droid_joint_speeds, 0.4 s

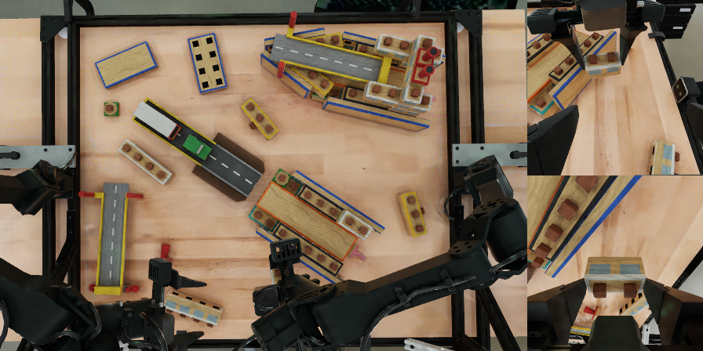R joints 28 120 101 -54 5 18, -198 -31 102, -3 30 -95, -99 -15 -1, 63. L joints -44 85 61 -19 -32 -29, -223 117 194, -7 -80 -59, -100 5 4, 79. Camera -3 -2 851, 2 0 -100, -1 -100 0

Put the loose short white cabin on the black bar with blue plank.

[-0.14, -0.68, -0.71, 0.10, -0.48, -1.30, 0.73, 0.43, 0.57, 0.21, 0.49, 0.22, 0.25, 0.00]
